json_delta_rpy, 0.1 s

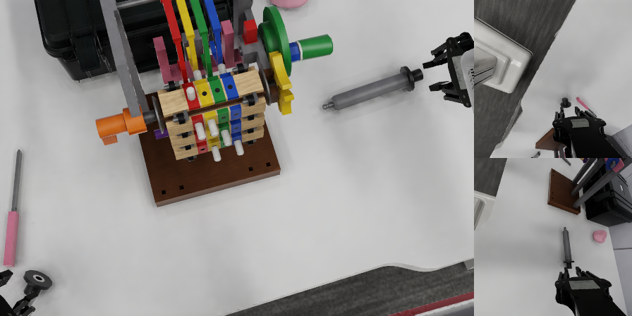R 412 -292 65, 42 24 -88, 89 7 45, 26. L 283 293 66, 32 -35 -88, 81 58 7, 36. Camera 110 69 822, 32 -9 -94, -27 -96 0

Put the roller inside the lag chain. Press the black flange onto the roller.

{"right": {"position": {"x": 0.6, "y": 0.2, "z": 0.0}, "grip": 0.45}, "left": {"position": {"x": -0.7, "y": 0.8, "z": -0.3}, "rotation": {"roll": -0.5, "pitch": 0.6, "yaw": 0.8}, "grip": 0.59}}
